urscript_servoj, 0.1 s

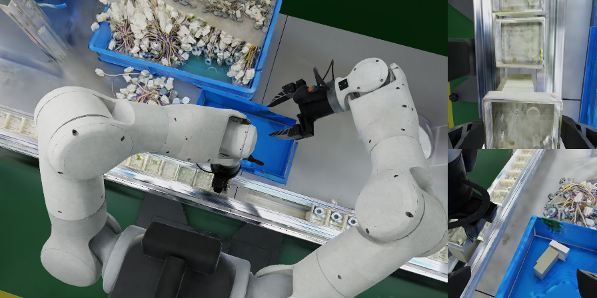R joints -136 64 107 -75 104 -23 83, 411 -104 312, -32 71 -63, 94 33 -10, 79. L joints 125 92 -131 -112 71 -38 36, 248 -19 202, -17 0 -98, 98 -1 -17, 51. Camera 100 -56 1114, 24 7 -97, 28 -96 1
servoj([-2.3692, 1.1251, 1.8611, -1.3114, 1.8135, -0.3945, 1.4545]) # right
rq_move(2) # right
servoj([2.1758, 1.6054, -2.2903, -1.9461, 1.2414, -0.6561, 0.6363]) # left
rq_move(92) # left

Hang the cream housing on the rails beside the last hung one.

rq_move(0) # right
servoj([2.1232, 1.6066, -2.3188, -2.0288, 1.1785, -0.6503, 0.5206]) # left
rq_move(133) # left
